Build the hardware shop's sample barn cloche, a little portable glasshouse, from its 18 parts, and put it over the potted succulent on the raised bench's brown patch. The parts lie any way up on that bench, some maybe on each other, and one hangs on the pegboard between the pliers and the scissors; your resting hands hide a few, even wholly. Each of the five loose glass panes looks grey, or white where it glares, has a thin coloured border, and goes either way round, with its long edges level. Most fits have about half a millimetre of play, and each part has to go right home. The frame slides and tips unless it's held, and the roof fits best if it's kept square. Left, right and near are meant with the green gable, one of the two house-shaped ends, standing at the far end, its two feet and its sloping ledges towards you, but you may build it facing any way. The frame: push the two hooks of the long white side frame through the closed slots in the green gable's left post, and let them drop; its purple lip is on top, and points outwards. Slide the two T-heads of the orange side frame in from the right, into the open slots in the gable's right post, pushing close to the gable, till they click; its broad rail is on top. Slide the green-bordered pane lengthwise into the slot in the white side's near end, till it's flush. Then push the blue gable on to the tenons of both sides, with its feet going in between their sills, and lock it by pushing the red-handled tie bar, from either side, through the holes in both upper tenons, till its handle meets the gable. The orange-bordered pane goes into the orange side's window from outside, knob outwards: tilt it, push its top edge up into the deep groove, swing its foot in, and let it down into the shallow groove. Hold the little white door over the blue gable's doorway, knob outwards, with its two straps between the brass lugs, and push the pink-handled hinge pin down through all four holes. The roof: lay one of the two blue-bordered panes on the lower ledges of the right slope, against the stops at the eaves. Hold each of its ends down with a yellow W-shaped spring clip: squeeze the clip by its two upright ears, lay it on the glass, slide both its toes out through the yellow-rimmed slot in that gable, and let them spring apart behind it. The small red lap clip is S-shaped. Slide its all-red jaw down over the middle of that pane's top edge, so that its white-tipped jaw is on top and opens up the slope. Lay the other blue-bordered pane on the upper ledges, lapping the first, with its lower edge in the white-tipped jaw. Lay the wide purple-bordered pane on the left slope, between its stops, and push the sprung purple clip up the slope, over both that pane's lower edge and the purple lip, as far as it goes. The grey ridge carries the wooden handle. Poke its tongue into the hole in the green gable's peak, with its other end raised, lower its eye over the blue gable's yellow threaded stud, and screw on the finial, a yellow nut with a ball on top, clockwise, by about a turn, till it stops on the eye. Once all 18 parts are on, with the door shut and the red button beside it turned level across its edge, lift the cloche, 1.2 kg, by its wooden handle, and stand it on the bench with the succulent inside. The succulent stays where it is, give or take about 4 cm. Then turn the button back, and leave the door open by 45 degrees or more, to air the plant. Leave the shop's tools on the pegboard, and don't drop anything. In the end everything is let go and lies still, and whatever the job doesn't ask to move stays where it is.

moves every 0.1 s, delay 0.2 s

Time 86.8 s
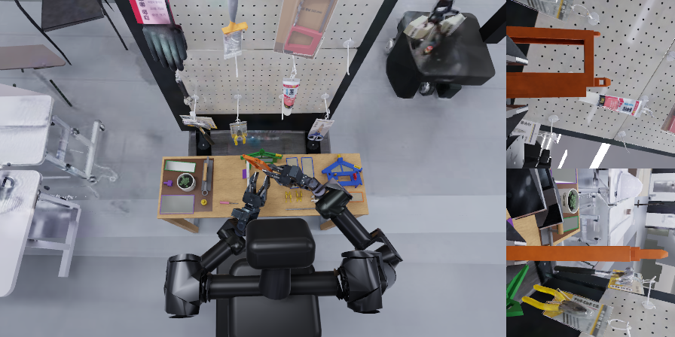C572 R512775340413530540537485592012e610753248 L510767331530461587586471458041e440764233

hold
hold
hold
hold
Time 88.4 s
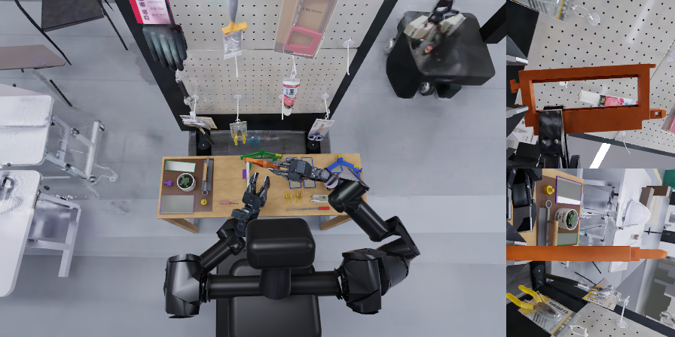C572 R518753335412541525515473595012e621742257 L509767331529462588586471459041e439764234

R510487499506487489490
R510491499506487489490 L498502494499500499500
R511492500506487489490 L495504489
R511493500506487489490 L497504492497500499500
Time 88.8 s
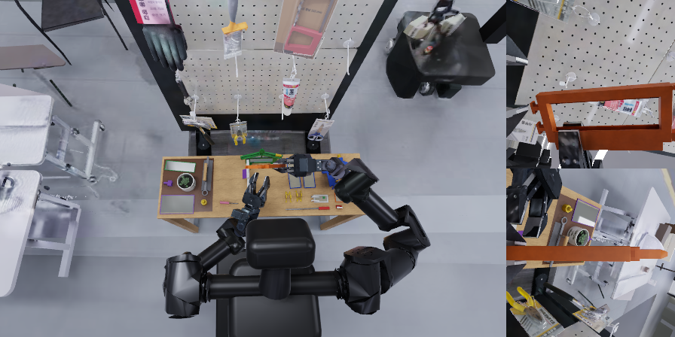C572 R522747334416553512490464593012e624734265 L509767331529461587586471458041e438764234

R510493501506488488490 L499501498496499498500
R510494502506488488490 L500497502494498496478
R509494502506487489490 L500496504491498495478
R509496503506487489490e494494515 L500493506488498493486
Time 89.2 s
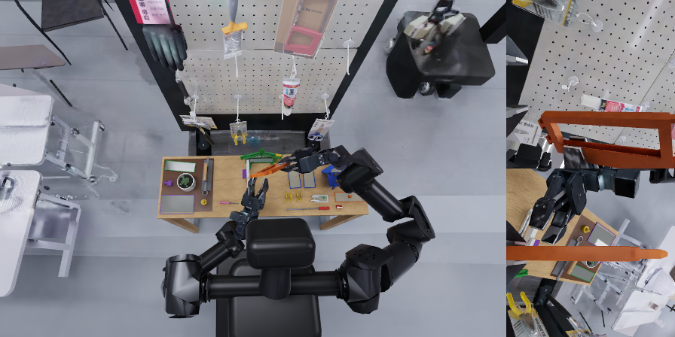C572 R526744333424565501466459585012e624729271 L508768330526466590586466462034e437763232

R508497503506487489490 L500492507486497492500
R507498503506488490490 L501491507485497491500
R507499504506488489490 L500491508485497491500
R506501504505487489490 L500490508485497491500
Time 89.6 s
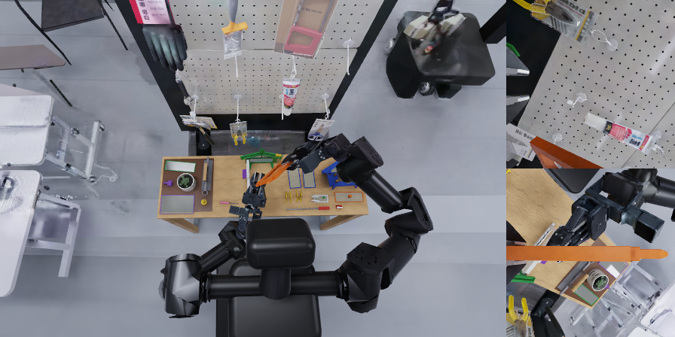C572 R530742333436577494443459572012e622725278 L507767333519483597582449475021e435763230

R506501505505487489490 L499491509485497491500
R506503506506488489490 L499492508486497491500
R505503507506488489490e496482516 L499492509486497492500
R503503505503493494490e501482511 L500492506492498495500
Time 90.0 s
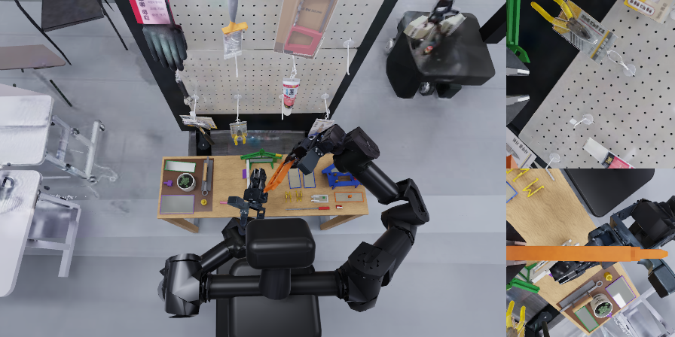C572 R532743335451587490425464555012e619722284 L506765337513504599575434493021e434762231

R504503504502494494490 L500492506494498495500
R505505504503492492490 L500498506490497494500
R503504505504492493490 L500493507491498494500
R503505505503492493490e498482510 L500495507491498494500
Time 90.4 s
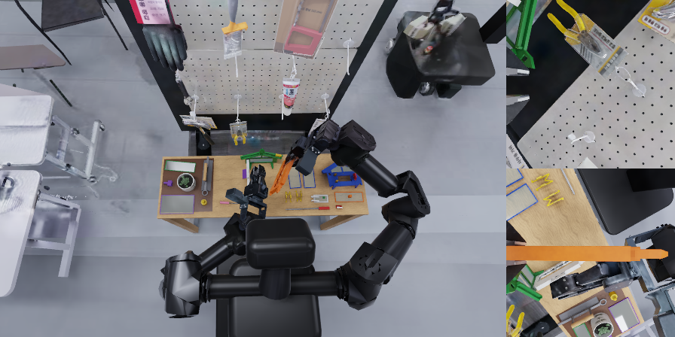C572 R534744336462592489415470543012e617716288 L506765339510518598569428506021e436763232

R504506505503491492490e499478511 L499496508490497494500
R506505506504492492490 L500496507491498494500
R503504503502496495490 L500494504496499497500
R501502501 L500496501
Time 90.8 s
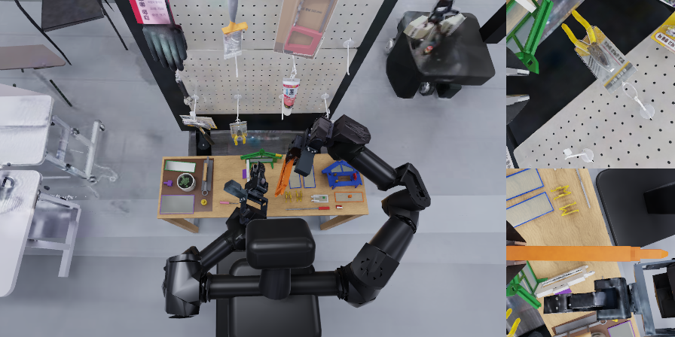C572 R535745338472596490407476530012e615712292 L505764342509531595562424519021e438763234

R501501501 L501498501
R501501502 L500498501
R501501502
hold
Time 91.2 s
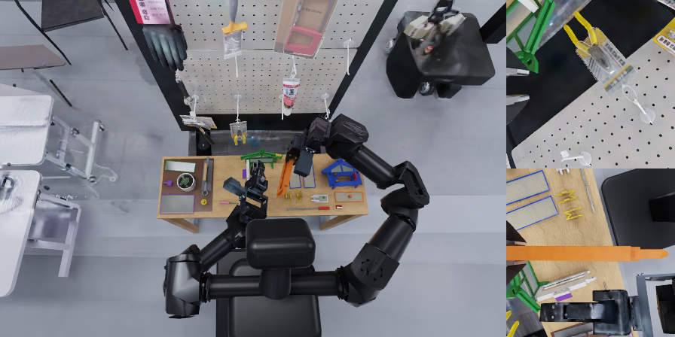C572 R535746338474596490407477529012e614711293 L505764342509532594562424520021e438764235

R503507503503495495490 L500499504494498496500
R505513505505489491490 L500500508487497492500
R503519506504487490490 L499496511486496491500
R503524507504488490490e490487511 L498497511486496492500
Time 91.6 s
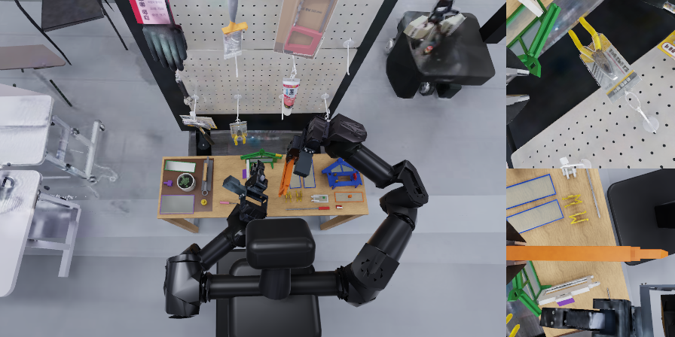C572 R536748339481598492404483520012e613711295 L505765343509541591557423529020e440764237

R501531506503492493490e494488508 L499497510487497492500e507499520
R503534506503495494490 L499497509489497493500e503497521
R502534503502495495490 L499497508491497495500
R500534502501496497490 L499499507491497495500
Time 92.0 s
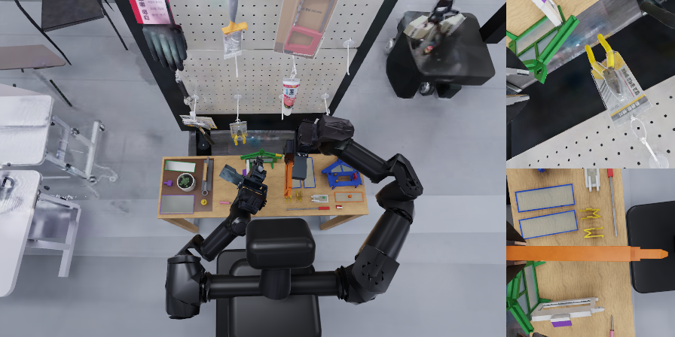C572 R536760342492600497400492506012e609709298 L504765347511557581546425547020e444764244

R499536503500498498490e492503504 L499500507491497494500
R500538502500498497490e491503504 L499500507491497494500e501496518
R502523502500498497490 L499500505494498497500e495495517
R500524501500498498490 L499500506495499498500
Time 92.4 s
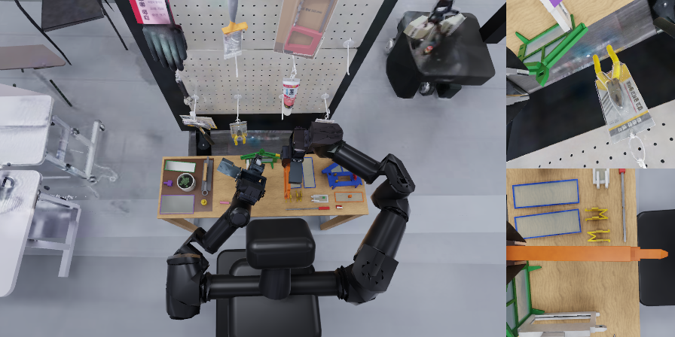C572 R536774344496600499400496501012e606712299 L504766349514568572536429560020e446763250

R499532503 L500503505492499496500
R500538501500498498490 L498500507491497495500
R501524501 L499499505494498496500e495494517
R500524501500498498490 L500500506493498496500e492492520
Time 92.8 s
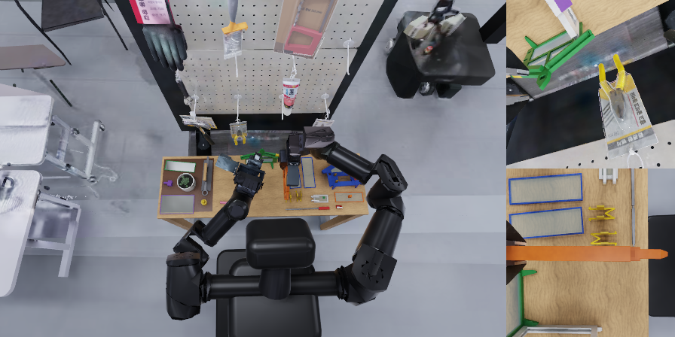C572 R535786345498600500400498498012e602715300 L504767351516574565532434568020e446761256

R499531503500498498490 L499503507490498495500
R500531500499498498490 L499501507491497495500
R499525503 L498502508489496494500e498491520
R497522507 L500504509486496492500e494486526
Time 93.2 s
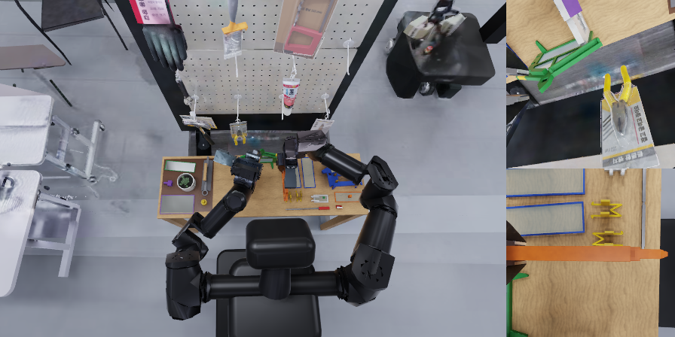C572 R535796346501600500400501495012e597718301 L503767353520580556525441577020e445758263

R496522508 L497505512486496493500
R497522510 L498507511485496492500
R497521510 L496507511485496493500e490481526
R496521510 L497507511485496493500e494482523
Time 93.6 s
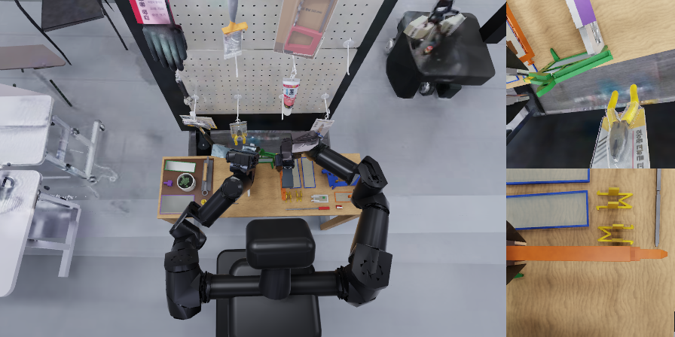C572 R532806350500600500400500495012e589721302 L504771356531588536512459591020e443752273

R498513506 L497508512485496493500
R501505501 L497509512485496492500
R502501500 L498509511485496492500
L498509510485496493500e501486516
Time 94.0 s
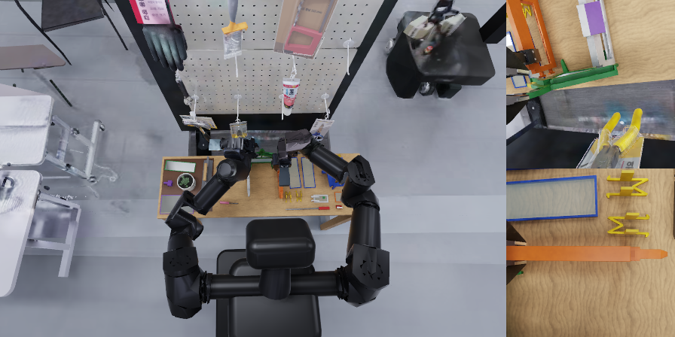C572 R531810352501600500400501495012e584722303 L503774360539590519504477597020e442747280

L498507509488496494500
L497506508491497496500
L501507505493498496500
L503506504495498497500e495490509
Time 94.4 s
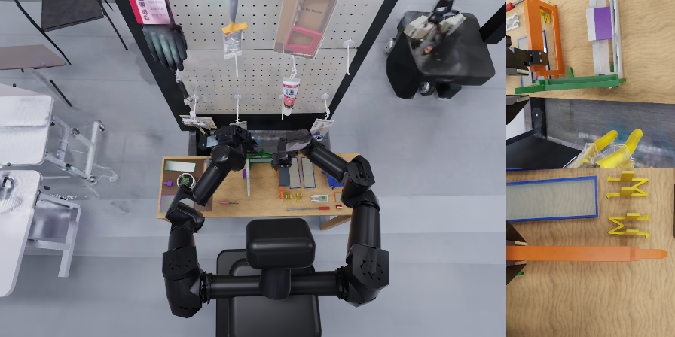C572 R531810352501600500400501495012e584722303 L502777363548588505498495600020e442742285

L504507502e491489508
L500506502
L503507500
L503507500
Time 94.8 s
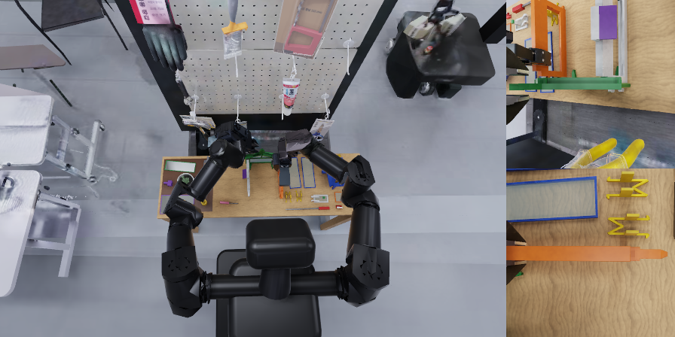C572 R531810352501600500400501495012e584722303 L504780364550587502497500600020e442740288

L505507499e494493505
L504506499e492491506
L498502502
hold
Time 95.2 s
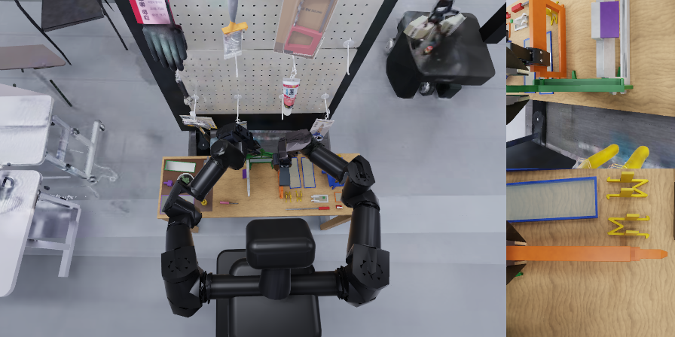C572 R531810352501600500400501495012e584722303 L505782364550586502497500600020e441739288

hold
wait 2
L502505501
L504509501
L506508499
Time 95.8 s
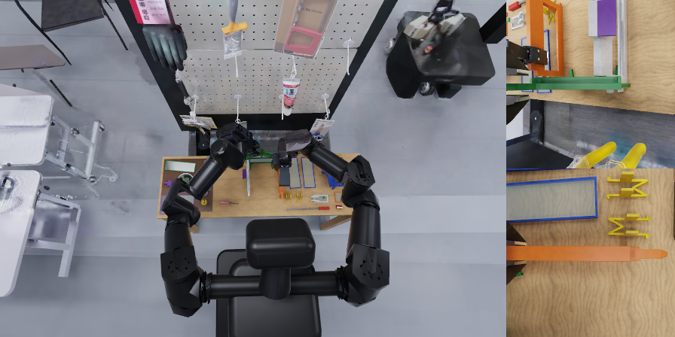C572 R531810352501600500400501495012e584722303 L505783364550587502496500600020e440738289

L505508499
L505508499
L505507498
L505506498
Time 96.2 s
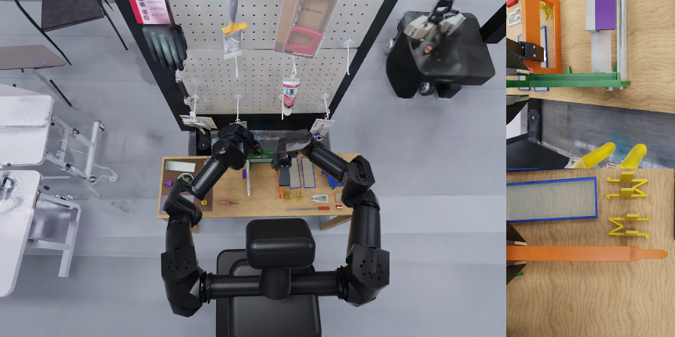C572 R531810352501600500400501495012e584722303 L506786365550587502496500600020e442738289

L505507499
L505507499
L503504498
L502501498
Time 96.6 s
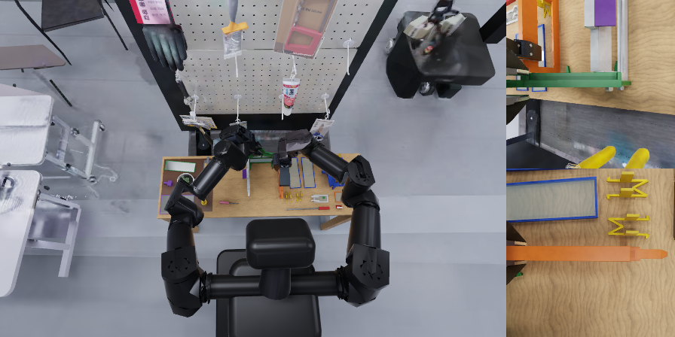C572 R531810352501600500400501495012e584722303 L508788365550587502496500600020e443739289

L502501499500500500479
L501501499500500500479
L501501499500501500490e498497502
L501501499500501500492
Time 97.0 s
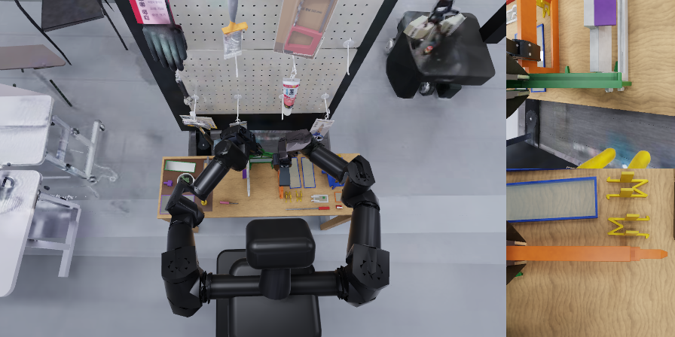C572 R531810352501600500400501495012e584722303 L508788365550587502496500600008e443739289

L500501499500500500492
L500501499500500500492
hold
hold
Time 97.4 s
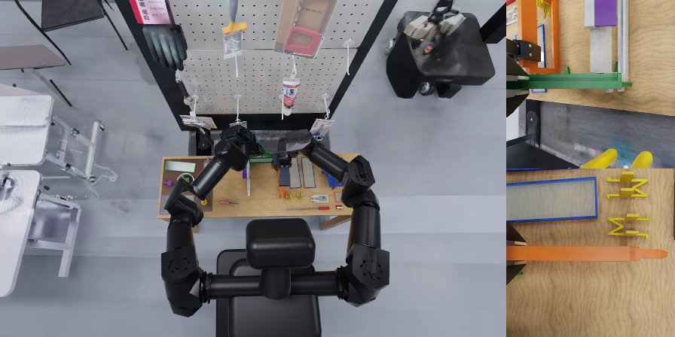C572 R531810352501600500400501495012e583722303 L508788365550587502497500600008e443738289

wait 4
R500501502501501500490
R500502504
R499501505
R499500507
R499500508
R500500508
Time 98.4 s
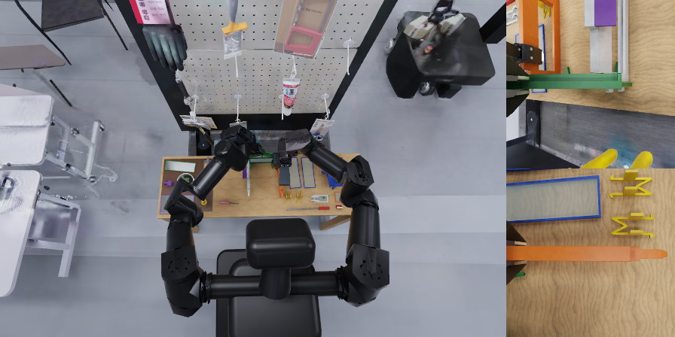C572 R531811354501600500400501496012e582721303 L508788364550587502497500600008e443738289

R500500505
R500500502
hold
hold
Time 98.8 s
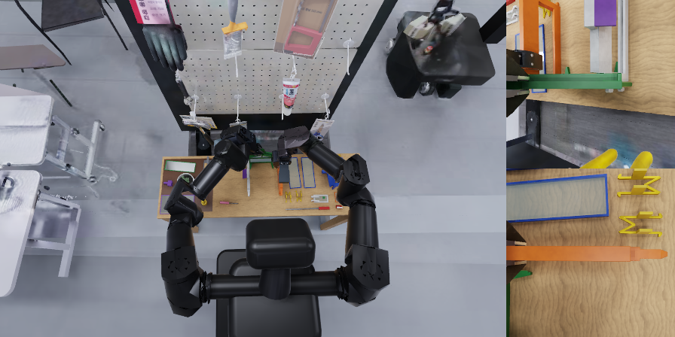C572 R531811356501600501400501496012e579721304 L508788365550587502497500600008e443738289

R497500500
R495500500
R493499500501500501490
R492499500
R492499499 L501501499
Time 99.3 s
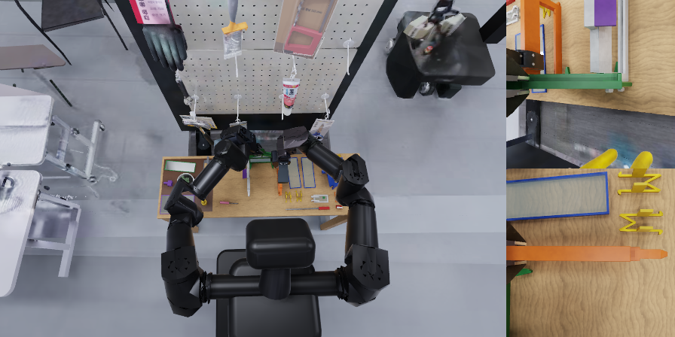C572 R530811356501600501400501496012e579721304 L508788365550587502497500600008e443738289

R489499499 L501501499
R487499499499500502490 L502501498
R488499499 L502502498
R489499499500499503490 L502502498
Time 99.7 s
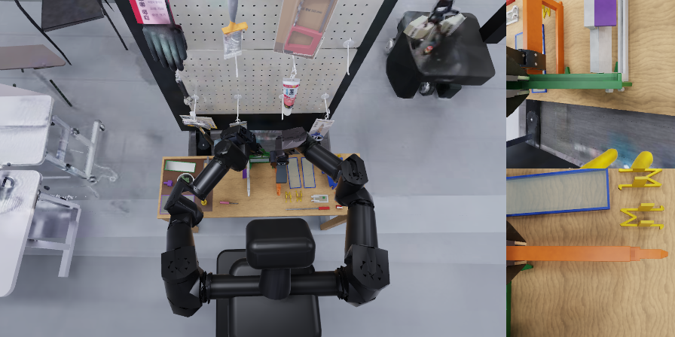C572 R528811356501600501400501496012e578721304 L508788364550587502497499600008e443738289

R486499498500499503490 L503502498
R489499498 L503502498
R491499498 L502502498
R491499498 L503502497
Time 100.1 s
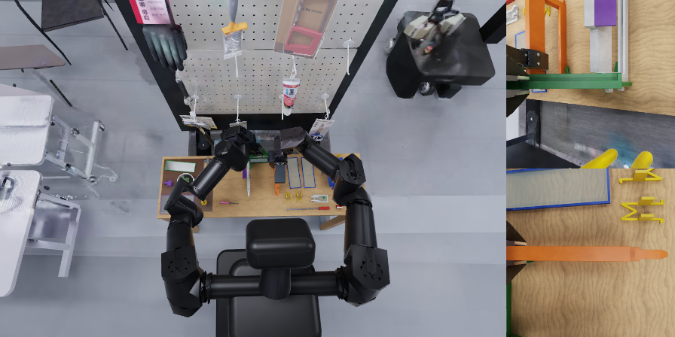C572 R527811356501600501400501496012e576721304 L508788365550587503496499600008e443738289

R491499498 L503502497
R491499498 L503502498
R491499498 L503502498
R491499498 L503502498
R491499498 L503502498
R491499498 L503502498
R491499498 L503502498
R491499498 L503502498
R491499498 L503502497
R491499498 L503502497
R494499499 L502501498
R497500499500500501490 L501501499
R499500499500500500490 L500500500
R499500499
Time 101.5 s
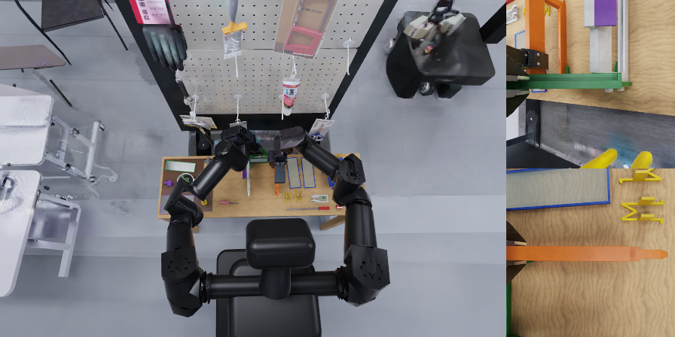C572 R527811356500600501400501496012e576721304 L508788365550587503496499600008e443738289

R499500499500500500523 L500500500500500500522
R499500499500500500523 L500500500500500500522
R499500499500500500518 L500500500500500500517
L500498502
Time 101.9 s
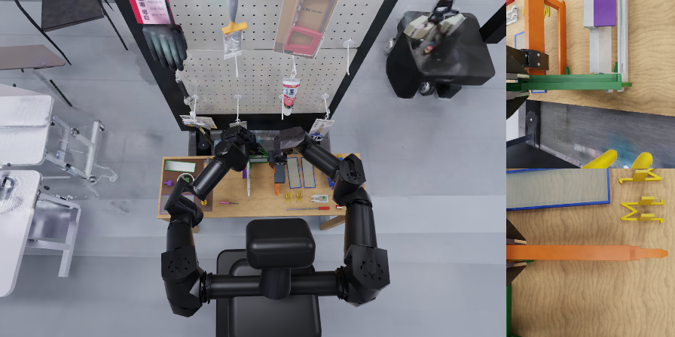C572 R527811356501600502400501496030e576721304 L508789364550587502497500600025e443738289

L500498502
L500498501
L500497501
L500497502
L500498502
L500498501
L500497501
L500497501
L500498502
L500498502
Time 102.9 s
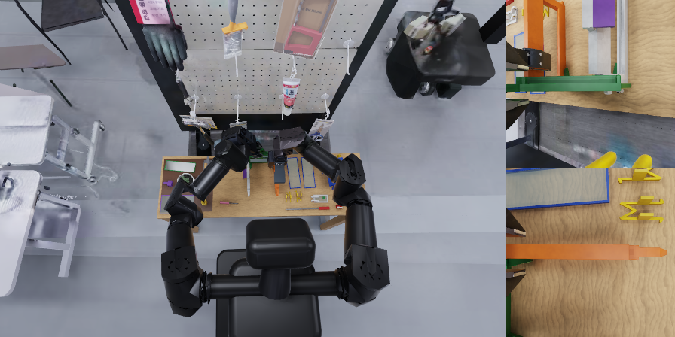C572 R527811356501600502400501496033e577721304 L508789364550587502497500600029e443738289

L500498501
L501497501
L501497501
L501498501
L501498501
L500498501
R500487500 L494486501
R500474500 L487475501
R498465501498500505483 L480463501501500501537
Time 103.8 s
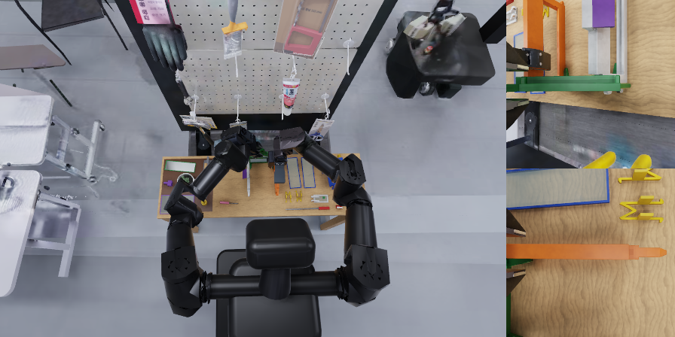C572 R527809355502600501400502496033e578720304 L507788363550587501497500600029e441738289

R497463499496500508482 L477458497501500502537
R499460498494502511488 L472462497502501504525
R498457495492502514500 L469469496502501505507
R500467496493502512500 L467480497502501505500
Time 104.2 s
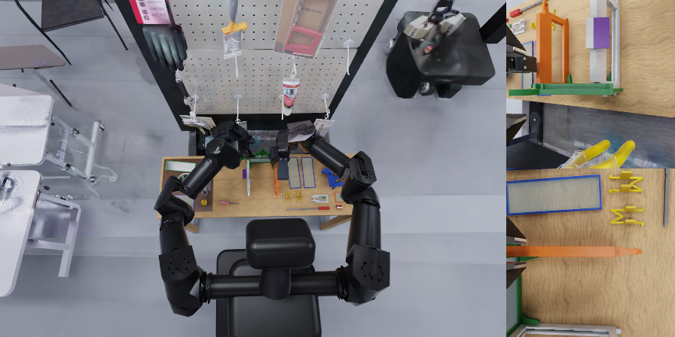C572 R526795353491599493400491497017e584717305 L497774361547588501497500600064e433734289

R499477497494503510500 L467488498502502505500
R499482496494503510500 L465492498501501506500e473483497
R501489499496502506500 L479493500501501503500e481484500
R501493499496503505500 L478493501501501503500
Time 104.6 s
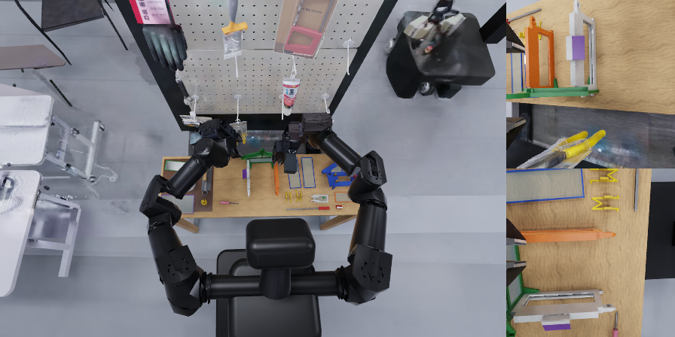C572 R525783351475595483403475502017e589715305 L483769359540592501499500600065e423730287

R498492496495504508500 L471494498501502505500
R500492496494504509500 L464492499501501506500
R501494498496503506500 L478494500501501504500
R500496498496503505500 L477496501501501504500
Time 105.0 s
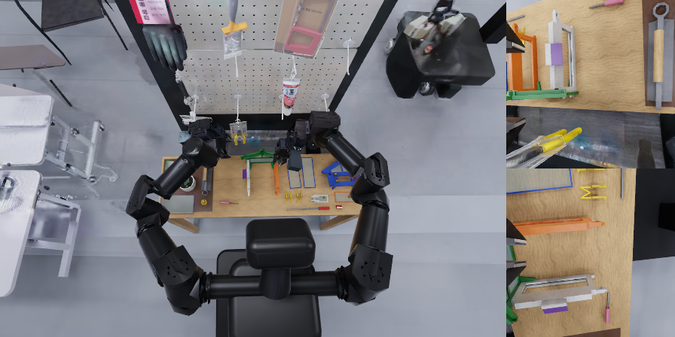C572 R525780349464590477407466509017e591716304 L472767358534594500501499600065e415725285

R499496495494504508500 L470496499500502505500
R500497495494505508500 L462494500501501506500
R501499498496504505500 L476496500501500504500
R499498498496503506500 L477499500501501503500
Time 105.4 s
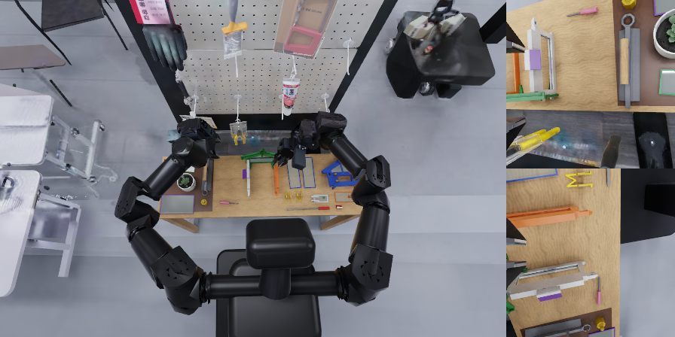C572 R525779347455585472411458517017e592717303 L459765357527596500503499600065e409720283

R498498496495504508500 L471500500500502504500
R499499495494505508500 L463501501500500506500
R501499497496504505500 L476499502501500504500
R501499497496504505500 L476501502501501504500
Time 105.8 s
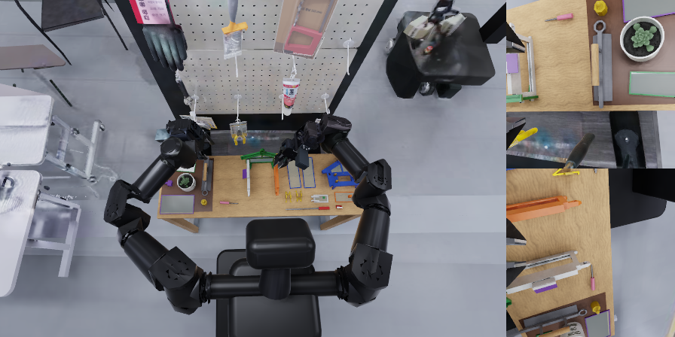C572 R525778345445577468417451527017e594720301 L447766356521598500504499600065e403716279

R498497496494504508500e500512494 L469503503501502505500
R499499495493505509500e499514493 L462504503500500506500
R498500497496504506500 L475502502500500504500
R500499497496503506500 L477505502501501503500
